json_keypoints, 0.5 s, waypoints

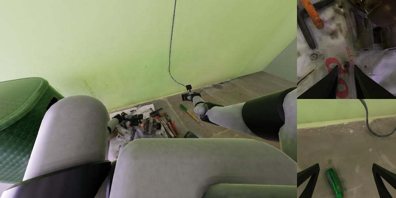R 689 -339 154, 73 -13 -67, 3 -98 22, 89. L 445 139 25, -4 -64 -77, -100 6 1, 25. Base. Camera 61 61 750, 70 0 -71, 0 -100 0
{"right": {"points": [601.1, -323.9, 234.4, 686.9, -285.9, 141.8, 690.1, -392.5, 165.4]}, "left": {"points": [449.8, 215.8, 117.2, 421.9, 140.6, 25.1, 467.2, 137.8, 24.9]}, "base": [0.0, 0.0, 0.000]}

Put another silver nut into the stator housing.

{"right": {"points": [601.2, -323.7, 234.6, 687.1, -285.7, 142.0, 690.2, -392.2, 165.5]}, "left": {"points": [449.9, 209.0, 110.1, 421.9, 133.8, 17.9, 467.6, 131.0, 17.8]}}
